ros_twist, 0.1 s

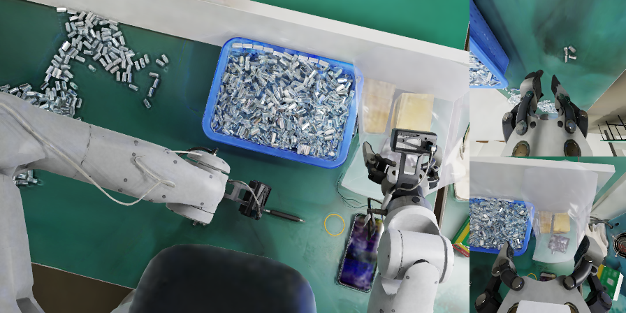R 464 -247 213, 83 11 -54, 13 -99 0, 121. L 315 89 104, 12 4 -99, -99 13 -11, 15. Camera 183 -5 1266, 18 4 -98, 24 -97 0

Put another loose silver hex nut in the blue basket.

right_twist: {linear: {x: 0.000, y: 0.000, z: 0.000}, angular: {x: 0.00, y: 0.00, z: 0.00}}
right_gripper: {position: 0.121}
left_twist: {linear: {x: -0.105, y: 0.061, z: -0.105}, angular: {x: -0.01, y: 0.15, z: 0.18}}
left_gripper: {position: 0.015}
